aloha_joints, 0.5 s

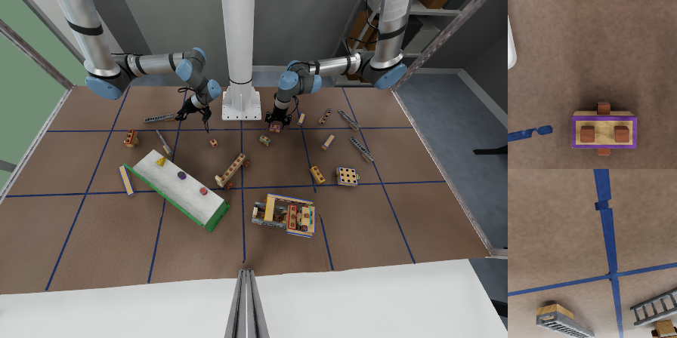R joints 7 -66 117 -149 92 2, 179 -365 102, -5 -79 -62, 98 -14 10, 43. L joints -15 -105 -118 -93 -100 -248, 241 205 68, 0 -1 -100, 20 98 -1, 78. Camera 857 1 809, -41 7 -91, 6 100 5
[-0.267, -1.827, -2.064, -1.615, -1.747, -4.330, 0.89, 0.124, -1.153, 2.049, -2.603, 1.604, 0.039, 0.49]

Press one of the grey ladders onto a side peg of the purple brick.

[-0.267, -1.827, -2.064, -1.615, -1.747, -4.330, 0.89, 0.031, -1.240, 2.115, -2.593, 1.550, 0.034, 0.49]
